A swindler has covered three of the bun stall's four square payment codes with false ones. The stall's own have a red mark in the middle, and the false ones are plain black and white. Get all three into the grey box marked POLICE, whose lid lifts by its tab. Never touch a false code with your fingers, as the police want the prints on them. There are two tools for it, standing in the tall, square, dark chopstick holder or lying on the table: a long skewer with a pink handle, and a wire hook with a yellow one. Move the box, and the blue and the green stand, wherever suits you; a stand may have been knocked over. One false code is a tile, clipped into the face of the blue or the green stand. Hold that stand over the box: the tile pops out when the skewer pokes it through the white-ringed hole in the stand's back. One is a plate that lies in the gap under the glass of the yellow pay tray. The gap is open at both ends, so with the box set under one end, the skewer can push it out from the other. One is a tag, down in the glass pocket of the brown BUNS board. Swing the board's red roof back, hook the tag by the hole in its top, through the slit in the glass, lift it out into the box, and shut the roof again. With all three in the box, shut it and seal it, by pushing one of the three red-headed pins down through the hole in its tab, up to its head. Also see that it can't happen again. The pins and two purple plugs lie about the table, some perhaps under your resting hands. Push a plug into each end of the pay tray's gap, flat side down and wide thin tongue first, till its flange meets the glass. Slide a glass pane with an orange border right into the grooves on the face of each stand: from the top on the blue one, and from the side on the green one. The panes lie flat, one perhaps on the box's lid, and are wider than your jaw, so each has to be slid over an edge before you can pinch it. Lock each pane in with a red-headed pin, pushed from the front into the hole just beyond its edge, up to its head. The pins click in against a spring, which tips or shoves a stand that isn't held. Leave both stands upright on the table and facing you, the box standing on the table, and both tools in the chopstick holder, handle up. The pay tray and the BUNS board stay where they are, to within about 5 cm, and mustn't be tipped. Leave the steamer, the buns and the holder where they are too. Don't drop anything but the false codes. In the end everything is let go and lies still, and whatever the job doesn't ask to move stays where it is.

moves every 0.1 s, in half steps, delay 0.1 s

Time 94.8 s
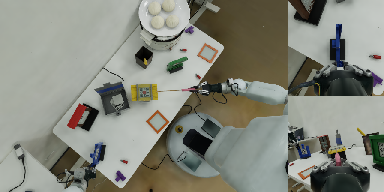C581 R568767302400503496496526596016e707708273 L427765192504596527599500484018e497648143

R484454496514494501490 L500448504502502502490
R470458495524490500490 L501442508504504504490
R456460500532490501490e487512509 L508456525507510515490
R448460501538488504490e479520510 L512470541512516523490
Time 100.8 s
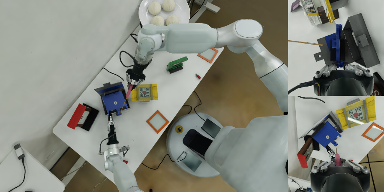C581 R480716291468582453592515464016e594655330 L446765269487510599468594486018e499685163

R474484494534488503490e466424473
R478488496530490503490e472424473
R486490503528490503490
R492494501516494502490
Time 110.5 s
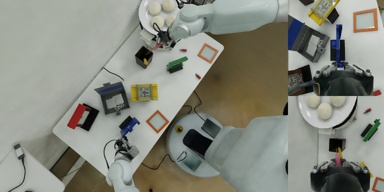C581 R517706347472594517576533443016e627617336 L472755232498591542568532434018e506649125

R513508513 L514512481487492485490
R504502504 L516514475484490482490
L510514477485490485490
Re497482492 L505508486493494491490
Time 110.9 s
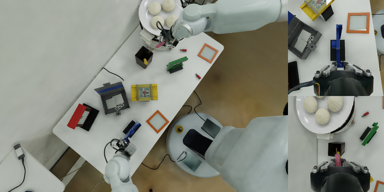C581 R520708350473594519574533442016e629616336 L476757228506594532575517436018e504649128

R502502504e495478489 L503510486493496493490
L509512485491496491490
L507512487491494491490
L507512485493494491490
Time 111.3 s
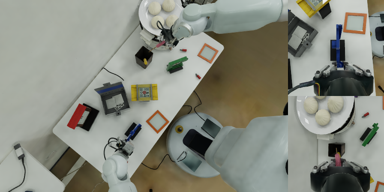C581 R520708350473594520574533442016e629614335 L477758225511596528578509439018e503649130

L507512485493496491490
Re495480489 L507512485491496491490
Re493478487 L505510490492496495490
L503506494
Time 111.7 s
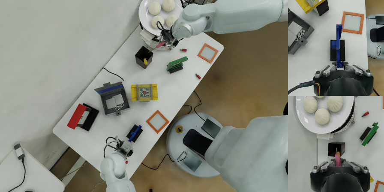C581 R520708350473594519574533442016e628613334 L478759223515596523581501441018e501649132

L505506494
L504504496
L504504496
L504504496
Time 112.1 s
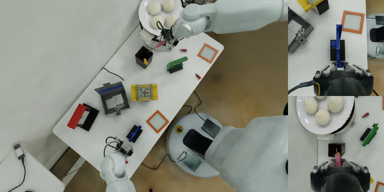C581 R520708350473594520574533442016e628612333 L478760223515596523581501441018e501649133

L504504496
L502502498
hold
hold
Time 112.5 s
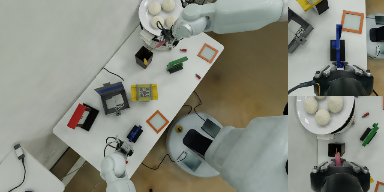C581 R520708350473594519574533442016e628611333 L478760223515596522581501441018e501649133

L502510500
L502518500
L502522500500500498490
L500522502
L498520502
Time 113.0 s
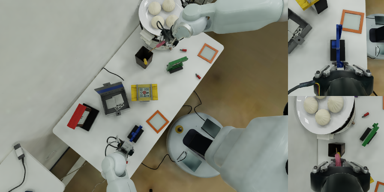C581 R520708350473594519574533442016e628611333 L479763223516596522581500441018e501650134

L498516500
L498508500502502500524
L498504500502500500524
L498504498500500500520
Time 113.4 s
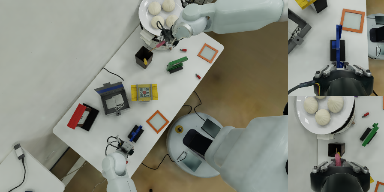C581 R520708350473594519574533442016e628611333 L479766223516596523581500441028e500651134

L498502498500500500506
hold
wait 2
L496488498
L494474495
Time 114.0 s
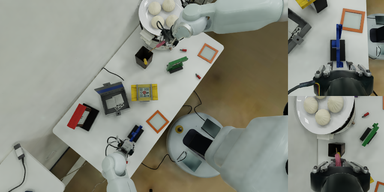C581 R520708350473594519574533442016e628611333 L479765223517596523581500441041e501650134

L493458493
L493450493
L490446495
L490446495
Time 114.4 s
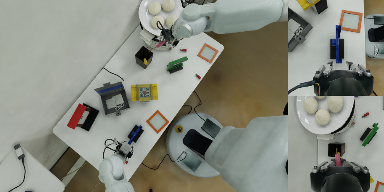C581 R520708350473594519574533442016e628611333 L478758220517596523581500441041e502649131

L494468499
L498488504
L502498502
hold
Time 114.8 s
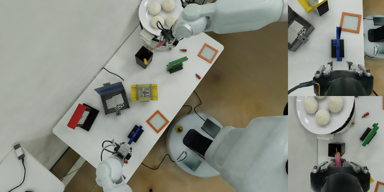C581 R520708350473594519574533442016e628612333 L477753220517596523581500441041e503647129

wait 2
R496520500 L492480525502498502460
R492540499 L483464549504498504460
R494552497 L478454562505498507471
R494548499 L476456558504496504491
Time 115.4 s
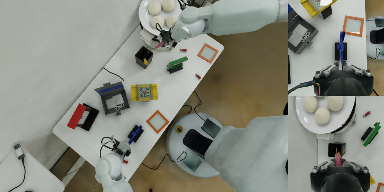C581 R519712350473594520574534442016e626613334 L475749226515596524581502442004e502646132

R492546499 L475458556504496504500
R494530497e484498496 L480472536
R494534497e480498494 L482472536504498504500
R491542505 L479468548504496504500
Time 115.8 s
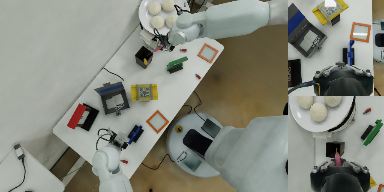C581 R517720350472594519574534442016e622616334 L471741236511596527583506444000e499644139

R494544501 L481466550506498505500
R496556500 L479468550504498504500
R490564501 L475468554504496504500
R490566499 L474466564505496507500
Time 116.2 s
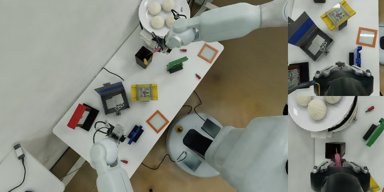C581 R515730351473594520574534442016e618619334 L468734248508595530583510445000e497642145

R488558497e468518497 L472472560506496505500
R486544499e469512493 L474476562504496504500
R490540503 L472480562504496504500
R489538505 L472484564504498504500
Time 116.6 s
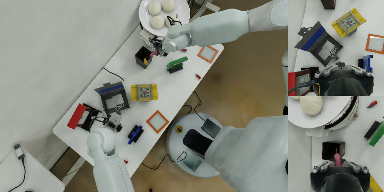C581 R512739350473594520574534442016e612623334 L463729260504594533584515448000e494640155

R490540503 L470490561504496504500
R494524501498500500523 L470494563506496505500
R498510498498500500523 L470496563504496504500
R504486498500500500519e501482494 L470500563504496504500
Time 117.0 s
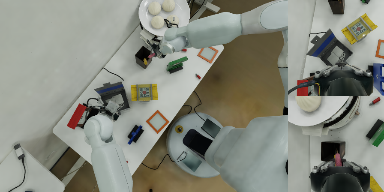C581 R511744351473594519575533442025e610626334 L458727272500594535584519450000e493641164

R509472495500500500506e509470493 L472500566506496505500
R511452493 L470504563504496504500
R515444491 L472504566504496504500
R519440494 L474506566506496505500
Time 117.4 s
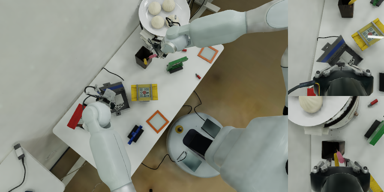C581 R512738349473594519575533442038e611621333 L453727285496593538585523452000e492642176

R519440494 L472510564506496505500
R511464495 L482508536e506498541
R504488500e501480490 L487510531e507498537
R504502500e495486491 L479512532502496504500
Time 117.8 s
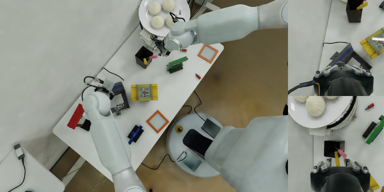C581 R515729348472594519574533442038e616615332 L449729296494591540585526454000e493644187

L486514539
L494510520
L492506517
L492508519502498502500
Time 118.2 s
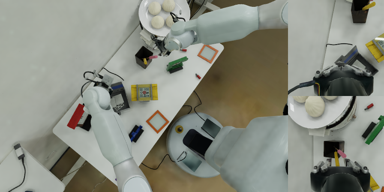C581 R515729348473594519574533442038e615614331 L447731302491591541585528456000e494645193

L498512522
Re493486491 L499510514
Re493484489 L497506514
L495506514502498500500
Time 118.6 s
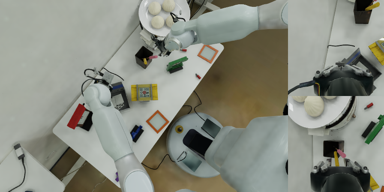C581 R515729348473594519574533442038e615613330 L446732306490591541585529456000e495647197

L497508514
L497508512e505496515
L499504508e503492510
L494502499
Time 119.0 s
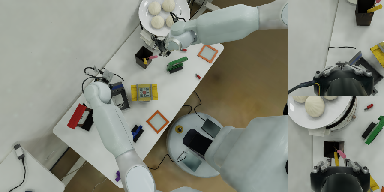C581 R515729348473594519575533442038e614612330 L446734309490590542586529457000e496647200

L494500499
hold
hold
hold
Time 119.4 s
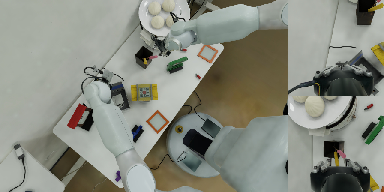C581 R515729348473594519575533442038e614612330 L446733309490590542585530457000e496647200

hold
L500514502
L498530504
L500544504
L498546504
L504532480
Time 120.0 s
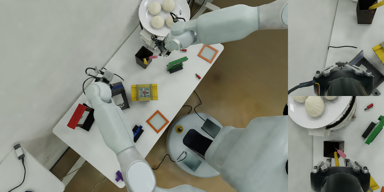C581 R515729348473594519574533442038e614612330 L445739310490590542585530457000e496650201

L508520459
L516512437
L524506434
L528510434
